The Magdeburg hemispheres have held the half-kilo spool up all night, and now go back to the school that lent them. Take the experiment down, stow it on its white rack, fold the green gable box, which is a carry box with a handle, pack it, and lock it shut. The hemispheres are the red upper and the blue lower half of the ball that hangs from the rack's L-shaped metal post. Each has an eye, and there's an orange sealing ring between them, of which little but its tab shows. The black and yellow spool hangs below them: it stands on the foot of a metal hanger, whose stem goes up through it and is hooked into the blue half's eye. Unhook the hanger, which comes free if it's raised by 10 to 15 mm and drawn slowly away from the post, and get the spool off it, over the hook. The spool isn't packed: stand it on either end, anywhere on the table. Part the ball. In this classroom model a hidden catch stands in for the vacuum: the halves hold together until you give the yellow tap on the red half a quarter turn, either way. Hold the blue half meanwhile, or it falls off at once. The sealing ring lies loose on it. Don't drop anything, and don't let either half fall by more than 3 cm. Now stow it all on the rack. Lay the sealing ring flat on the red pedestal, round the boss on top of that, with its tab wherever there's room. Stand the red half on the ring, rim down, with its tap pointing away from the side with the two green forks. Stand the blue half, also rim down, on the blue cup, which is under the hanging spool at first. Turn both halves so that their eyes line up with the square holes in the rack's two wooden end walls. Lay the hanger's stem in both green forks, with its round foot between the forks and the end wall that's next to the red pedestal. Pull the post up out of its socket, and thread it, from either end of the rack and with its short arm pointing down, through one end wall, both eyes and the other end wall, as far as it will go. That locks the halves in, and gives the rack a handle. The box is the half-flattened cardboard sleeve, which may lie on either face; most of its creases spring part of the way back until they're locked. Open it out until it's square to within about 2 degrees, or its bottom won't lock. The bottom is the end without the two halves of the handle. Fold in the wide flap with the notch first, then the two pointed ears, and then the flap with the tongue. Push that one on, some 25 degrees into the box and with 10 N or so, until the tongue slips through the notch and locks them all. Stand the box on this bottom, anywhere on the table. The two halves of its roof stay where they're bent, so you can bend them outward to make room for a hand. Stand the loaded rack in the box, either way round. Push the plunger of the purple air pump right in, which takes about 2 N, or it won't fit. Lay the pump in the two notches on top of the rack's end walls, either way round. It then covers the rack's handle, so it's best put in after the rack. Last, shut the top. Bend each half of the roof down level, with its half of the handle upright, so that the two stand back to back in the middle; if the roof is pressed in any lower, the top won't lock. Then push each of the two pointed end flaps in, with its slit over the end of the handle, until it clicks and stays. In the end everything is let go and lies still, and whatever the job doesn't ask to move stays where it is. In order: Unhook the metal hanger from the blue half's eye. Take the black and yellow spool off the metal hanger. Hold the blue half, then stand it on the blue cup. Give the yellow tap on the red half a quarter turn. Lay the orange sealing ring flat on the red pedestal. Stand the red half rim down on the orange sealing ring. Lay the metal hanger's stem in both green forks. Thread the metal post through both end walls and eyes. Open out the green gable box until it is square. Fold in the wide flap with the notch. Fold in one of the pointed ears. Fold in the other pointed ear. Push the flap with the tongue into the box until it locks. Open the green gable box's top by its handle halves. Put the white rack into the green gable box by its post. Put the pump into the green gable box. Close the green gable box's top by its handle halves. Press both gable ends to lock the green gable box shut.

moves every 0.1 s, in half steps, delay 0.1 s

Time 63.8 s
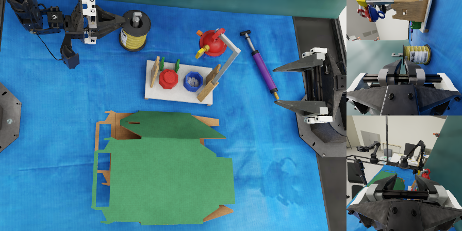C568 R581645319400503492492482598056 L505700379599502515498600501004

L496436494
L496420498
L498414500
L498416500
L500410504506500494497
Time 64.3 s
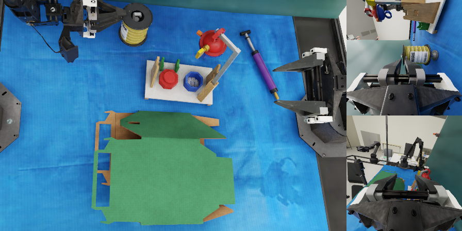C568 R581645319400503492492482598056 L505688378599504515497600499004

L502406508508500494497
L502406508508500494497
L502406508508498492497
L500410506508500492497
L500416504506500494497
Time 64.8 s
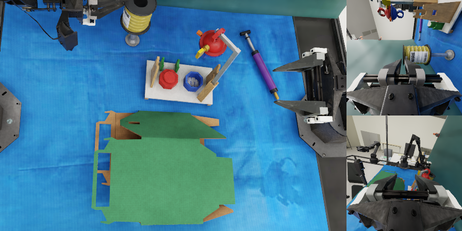C568 R581645319400503492492482598056 L505674379599503515497600499004

L500418504508500494497
L500422506508498494497
L500424506508498492497
L500426506506498492497
L507430510506500492497
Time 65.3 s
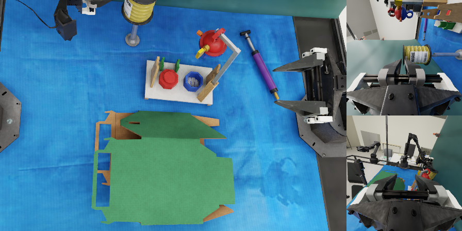C568 R581645319400503492492482598056 L505663379599503516497600499004

L513434515508500492497
L530452536506500494497
L543466552506498494497
L551482565504496494497
L553490567502496494497
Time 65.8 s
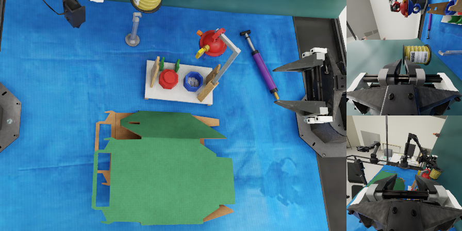C568 R581645319400503492492482598056 L512659386599504516496600501004

L549500560500496492497
L543510554500496492497
L524532535500496494497
L507544520502496494497
L498552508502498494497
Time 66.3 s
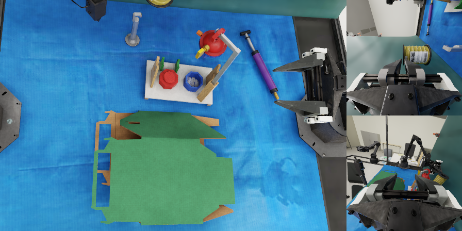C568 R581645319400503492492482598056 L519668394598505517495600500004

L496558504500498494497
L496562506500498494497
L496548506502498492497
L500548510504498492497
L501550514506498490497
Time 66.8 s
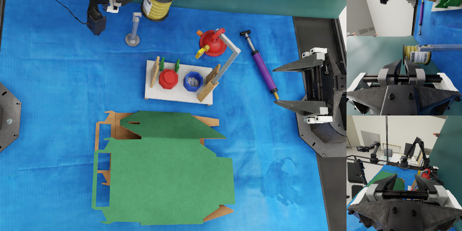C568 R581645319400503492492482598056 L519684394598505517495600499004

L501536516504498490497
L501524516504498490497
L499518514506498490497
L499516512506498492497
L499502512506498492497
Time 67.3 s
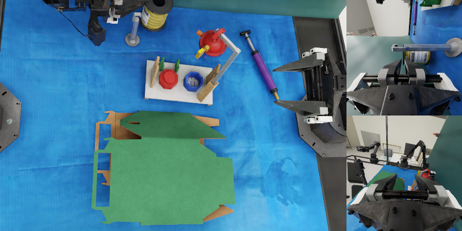C568 R581645319400503492492482598056 L519697394598504517496600499004

L499498512506498492497
L499496512506498492497
L500498510506498492497
L499486512506498492497
L500492510504498494497
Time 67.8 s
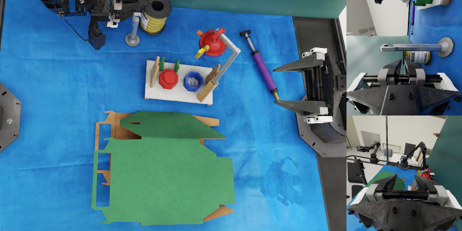C568 R581645319400503492492482598056 L519700394598503517497600500004

L500496510504498494497
L500502510504498496497
L498502508
L496502504
L494504502
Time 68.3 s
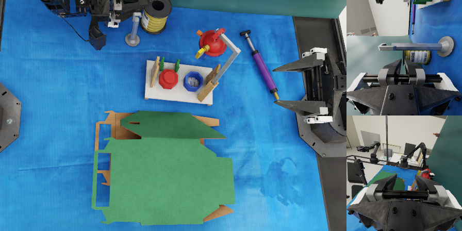C568 R581645319400503492492482598056 L519701395598501518499600501004

L494504502
L494504502
L494502502
L496504502
L496502502
L496502502
hold
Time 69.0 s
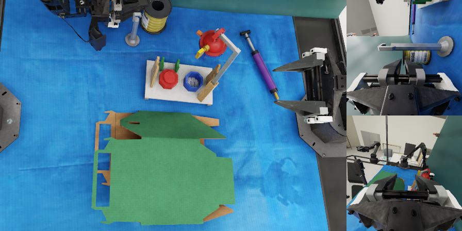C568 R581645319400503492492482598056 L519701395598500518500600501004

R505502520480508491500 L498502502500500500519
R510504539459518482500 L498502502500500502519
R514506551445524475495 L498500500498500500514
R514506551441526475495 L498500498
R512512547439526475495 L476496495498500500500
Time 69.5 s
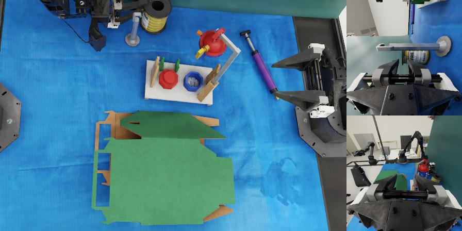C568 R583650326402518501503511599052 L519702395598501518499600501021

R508512546437528475500 L456492492
R506512544435528475500 L448450491498500500500
R502514544435528473500 L454406494
R498514540433526475494 L477380477498492494500
R496514538431528475494 L494374462494484492500
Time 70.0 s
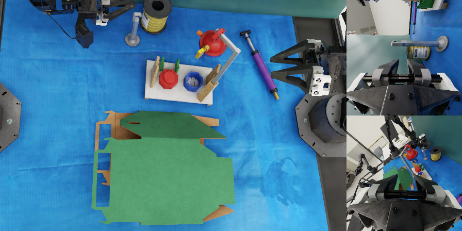C568 R584655336410542508531552579048 L510692393598502520499600499021

R492514538427528476494 L519378441489468481500
R490514536425526478500 L540384422485456473500
R486512535423526480500 L553396408480456469500
R484512533421524482500 L550404410476458469500
R480512531419520486495 L548408416466462464500
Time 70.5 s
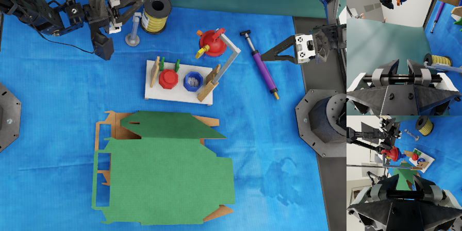C568 R583662344421561495557577529043 L517668377587490549517598490021

R478510531416520488495 L552410420456464460500
R476510531412518490495 L552426414442470459500
R473508527412514492500 L552434412432472459500
R471506525410510496500 L549452408420476462505
R467504522408508499500 L547468406408478465505
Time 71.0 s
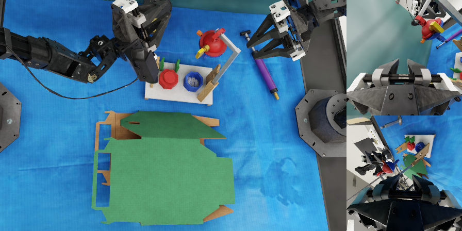C568 R578668351426556464567567467036 L528656359568496573547578460023

R465502524406506501494 L542476422417484472500
R463502524406502505494 L537482434429490476500
R459500520408498507494 L533482448439492479500
R457498518407494509500 L533482448443494481500
R453498514411490514500 L535482442443496481500
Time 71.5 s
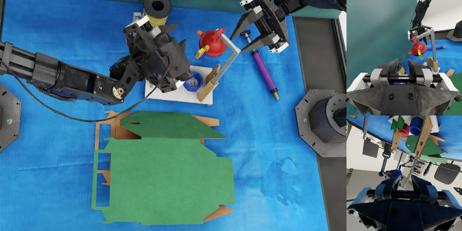C568 R569673356425519436566525429029 L534656345560529575564539434026

R453500512413488516500 L535488440441498483500
R472492503445492513500 L535490444441498485500
R490484496476496509500 L533496448441496485500
R498478496496498508500 L524494463462498490500
R500476496500498506500 L515492479484502495500
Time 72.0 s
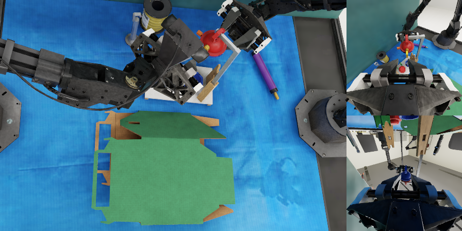C568 R564676358427490432568499427029 L538658336559553561571503429026

R502476496502498506500 L513488489
R500476496502498506500 L512486493502504496500
R500476496502498506500 L514482493504504496500
R500478496502498506500 L514482493504504496500
R500482496 L514482495504504496500
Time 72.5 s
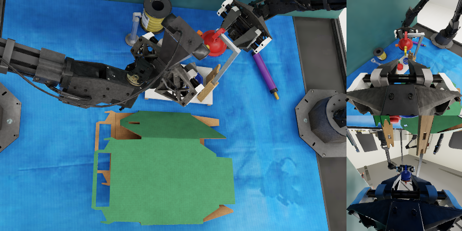C568 R564675358427489432568500427029 L538659335558555560571502430026

R500488496 L514482493504506494500
R500496496 L512486495502504496500
R500498498 L508492494
L504494498
hold
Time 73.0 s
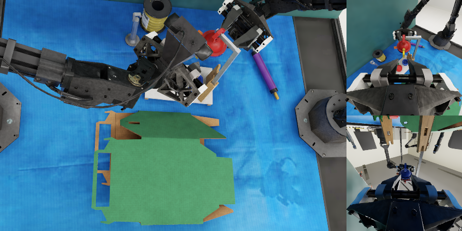C568 R564674358428489432569501427029 L540657335560553560570501428026

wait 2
R483502489500496500500 L511504511
R469504480500492500500 L523508521498500498500
R473504481500492500500 L519508521
R475510483 L515510529
R477510487498498498500 L515512529
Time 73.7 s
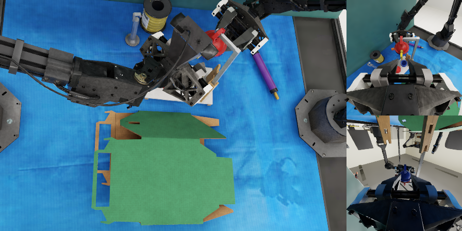C568 R560673354431488428572503431029 L543658336562553558569500427026

R479510487 L513512525
R483510485 L509510524
R487510487496500496500 L507510522
R489510487 L507508522
R491512486496502496500 L507506520
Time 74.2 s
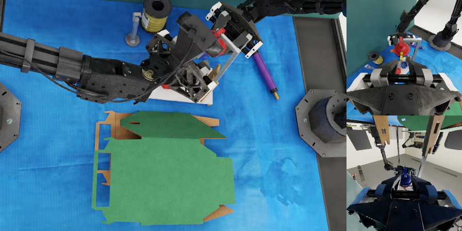C568 R557673350432488427573502432029 L546661338562553558568501427026

R493510488496502496500 L505506520
R496510496 L501504514
R498508502 L496506510500498500500
R500508504 L494504510
R500508504 L494506510
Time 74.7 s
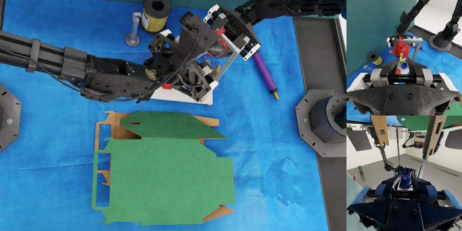C568 R556673349432488428573501431029 L547662339562553558568500427026

R500508504 L494504510
R500508504 L494506510
R500508504500502498472 L494506510
R500508504500502498472 L492504510
R500508504498502498485 L494506510
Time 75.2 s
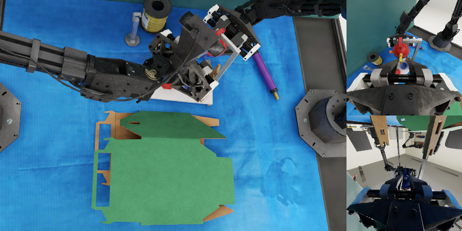C568 R555673349432488428573501431007 L547662339562553558568500427026

R500504504498502500494 L494504508
R502506502498502500494 L496500504
R502506502500500498494
R502506500
R502504498
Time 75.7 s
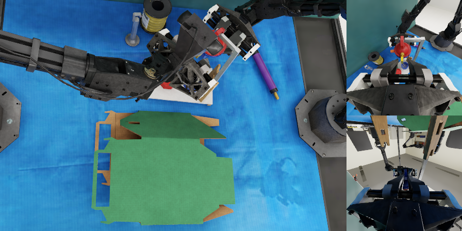C568 R555673350431488428572500431007 L546663340561553559569501428026

R502504500
R500504500 L500496498
R500504500 L500496498
L500496498
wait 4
L496504504502502500490
L492510510502504500490
L494506506502504498478
L500500502500502498483
L500504500489502489494
